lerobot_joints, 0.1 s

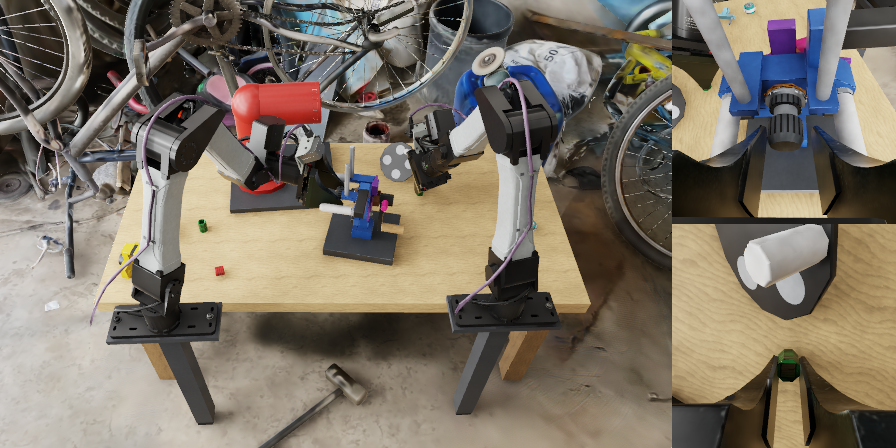R joints 13 112 51 7 -6 -7, 391 -226 425, 55 23 -80, 37 -93 -2, 17. L joints -33 113 49 39 69 27, 263 -20 539, -22 -96 -15, -97 24 -7, 39. Camera -578 26 1402, 66 -3 -75, -4 -100 0
{"right_j1.pos": 12.8, "right_j2.pos": 111.6, "right_j3.pos": 50.8, "right_j4.pos": 7.0, "right_j5.pos": -5.9, "right_j6.pos": -6.9, "right_grip.pos": 20, "left_j1.pos": -32.9, "left_j2.pos": 113.3, "left_j3.pos": 49.4, "left_j4.pos": 38.7, "left_j5.pos": 68.6, "left_j6.pos": 27.4, "left_grip.pos": 45}

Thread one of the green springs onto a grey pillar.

{"right_j1.pos": 13.6, "right_j2.pos": 104.8, "right_j3.pos": 53.1, "right_j4.pos": -3.0, "right_j5.pos": -6.3, "right_j6.pos": -7.8, "right_grip.pos": 0, "left_j1.pos": -31.0, "left_j2.pos": 106.2, "left_j3.pos": 48.4, "left_j4.pos": 33.2, "left_j5.pos": 70.4, "left_j6.pos": 31.1, "left_grip.pos": 46}
